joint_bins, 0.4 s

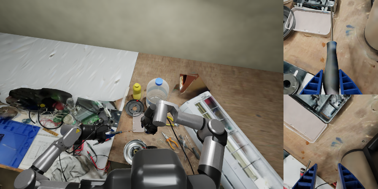R joints -75 -44 54 -106 -84 85 40, 339 -1 165, 1 26 -97, -81 -56 -16, 32. L joints -12 82 -17 -112 -67 -55 -25, 328 208 140, 14 -67 -73, -98 -20 -1, 23. Camera 50 13 1150, 49 -1 -87, -3 -100 -1

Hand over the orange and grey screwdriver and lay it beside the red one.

150 101 126 106 131 112 62 81 151 119 143 155 140 120 162 0
